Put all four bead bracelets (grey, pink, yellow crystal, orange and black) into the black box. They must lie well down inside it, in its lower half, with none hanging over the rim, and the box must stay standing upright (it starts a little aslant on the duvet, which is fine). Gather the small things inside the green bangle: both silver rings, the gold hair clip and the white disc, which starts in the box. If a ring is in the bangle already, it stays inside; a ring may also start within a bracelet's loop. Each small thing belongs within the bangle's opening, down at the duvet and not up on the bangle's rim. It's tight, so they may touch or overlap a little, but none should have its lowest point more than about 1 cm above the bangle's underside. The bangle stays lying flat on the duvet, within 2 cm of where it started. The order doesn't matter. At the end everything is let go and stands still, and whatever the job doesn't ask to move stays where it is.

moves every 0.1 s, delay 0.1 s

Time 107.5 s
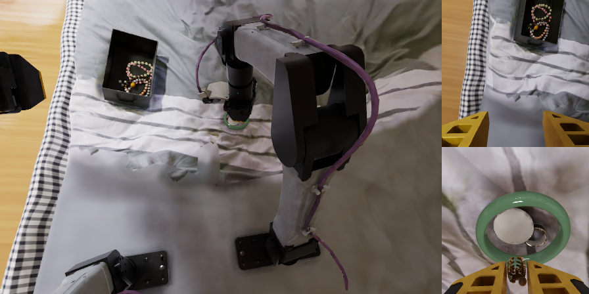C570 R527647323515598489528507596011 L439572292492587549599502512039

R498514500
R498511500
R498508502
R499507501
R499507501
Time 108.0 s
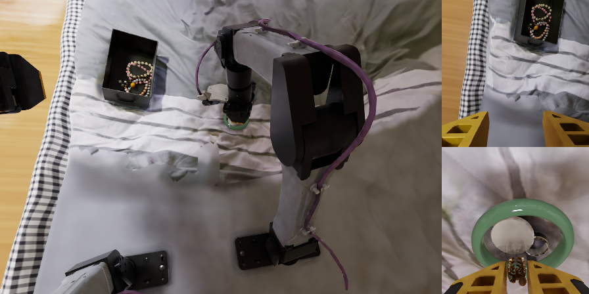C570 R527649323515598489528506596011 L439572292492587549599502512039

R499506500
R500504500
hold
hold
hold
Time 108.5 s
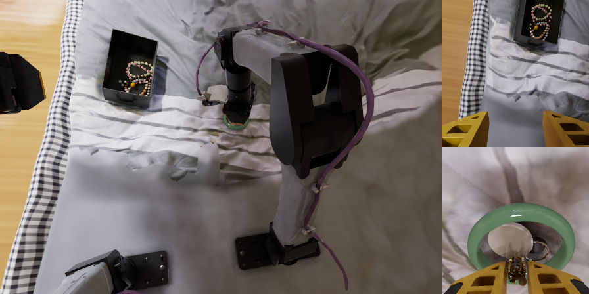C570 R527651323515598489530506595011 L439572292492587549599502512039

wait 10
R500500500500500500514
R500500500500500500508
R500500500500500500505
R500497500
R500496500
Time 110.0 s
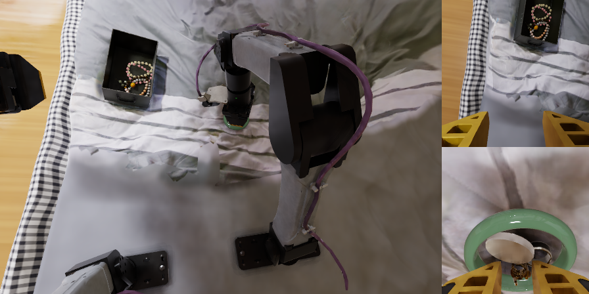C570 R527652323515598489530506595018 L439572292492587549599502512039

R500496500
R500496500
R499490501
R499483502
R497471504501506504500
R496460505503511507500
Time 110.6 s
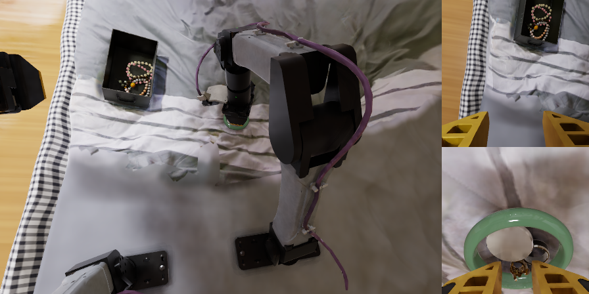C570 R526651324514598490530506595018 L439572292492587549599502512039

R493461512507520512500
R492461520510528516500
R487467536516535519508
R482473549521539520508
R479478555524538518508
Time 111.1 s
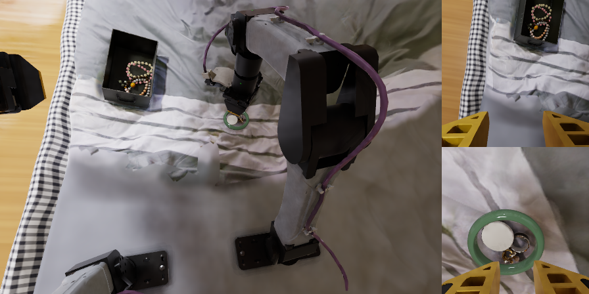C570 R524644331496600496558506581025 L439572292492587549599502512039

R478479558526537517500
R482478550523529513500
R487479540520523510500
R492479528515514507500
R495479519512508505500
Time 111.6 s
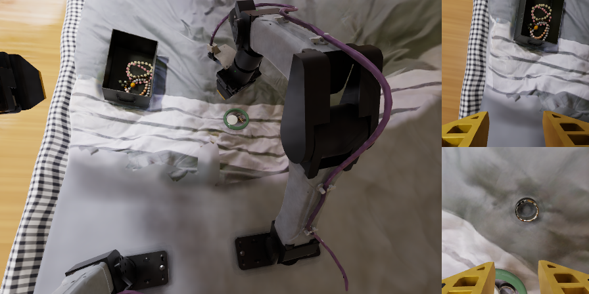C570 R520644343488598514581501559028 L439572292492587549599502512039

R496478515510504504500
R496478512510503503500
R497478511509502503500
R497479511509501503500
R498480511508501503500
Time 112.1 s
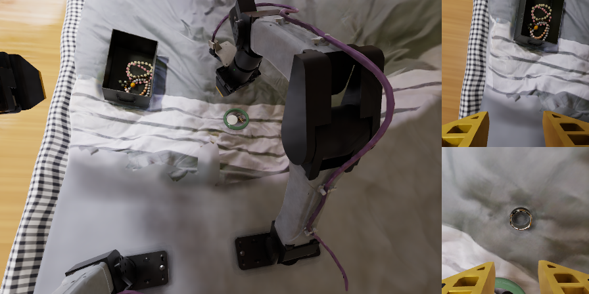C570 R519643345487597519583501555028 L439572292492587549599502512039

R498487507506500502500
R499496504
R501502501
R501504499
R501503499
